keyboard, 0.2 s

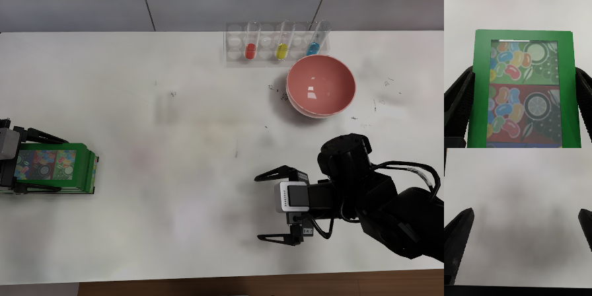R 76 540 60, -79 61 -1, -2 0 100, 98. L -315 539 138, 79 62 0, 0 -1 -100, 86. Camera 622, 0 95 31, 100 0 0

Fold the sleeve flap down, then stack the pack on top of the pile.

L> a2 f5 s1 x6
